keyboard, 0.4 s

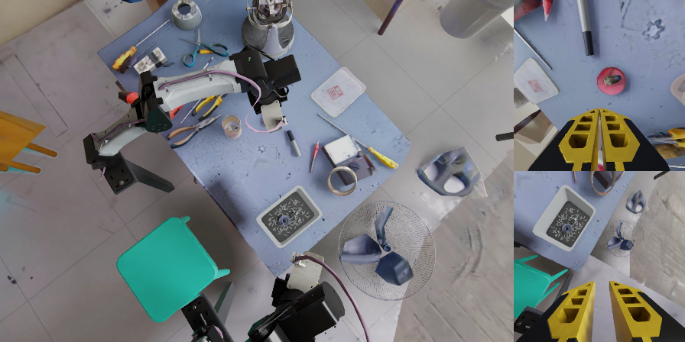R 106 676 -124, 33 91 25, 92 -25 -30, 18. L 49 809 364, 25 96 8, -93 26 -27, 1. Camera 903, 0 98 20, 100 0 0

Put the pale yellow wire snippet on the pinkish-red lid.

R> x1 L> d1 f10 w2 j1 x1
